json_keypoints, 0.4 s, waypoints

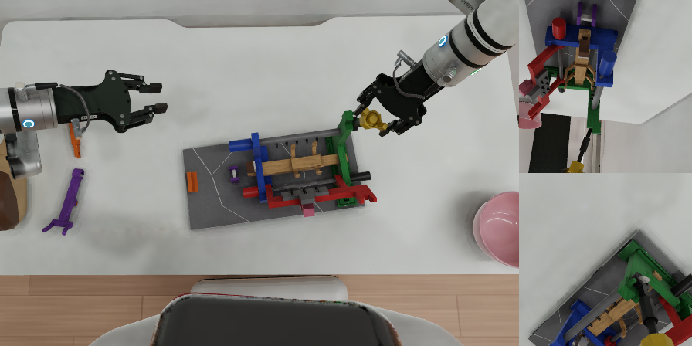R 362 -171 267, -15 37 -92, -60 -77 -21, 46. L 388 169 298, 24 -87 -43, 96 28 -2, 28. Camera 145 3 861, 22 1 -98, -2 -100 -2
{"right": {"points": [379.8, -215.8, 376.7, 382.0, -146.1, 273.6, 342.4, -196.6, 259.6]}, "left": {"points": [359.4, 273.1, 349.4, 411.4, 175.4, 297.3, 365.5, 162.1, 298.3]}}

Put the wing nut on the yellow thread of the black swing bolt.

{"right": {"points": [390.7, -228.4, 373.6, 399.8, -157.4, 272.8, 350.8, -190.3, 262.9]}, "left": {"points": [359.5, 273.1, 349.6, 411.0, 175.0, 297.6, 366.0, 162.2, 298.5]}}
